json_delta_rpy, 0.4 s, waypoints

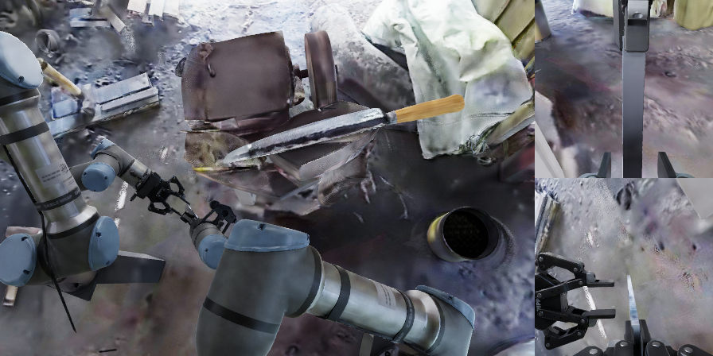R 217 196 317, 22 54 -81, -30 -75 -59, 8. L 249 280 251, -27 -76 -59, -94 34 0, 42. Camera 162 -217 1431, 21 21 -96, 30 -95 -14

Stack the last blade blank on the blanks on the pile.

{"right": {"position": {"x": 0.0, "y": -0.1, "z": -0.6}, "rotation": {"roll": 0.1, "pitch": 0.0, "yaw": 0.2}, "grip": 0.00}, "left": {"position": {"x": -6.7, "y": -18.9, "z": -16.0}, "rotation": {"roll": -0.3, "pitch": -0.8, "yaw": -0.3}}}
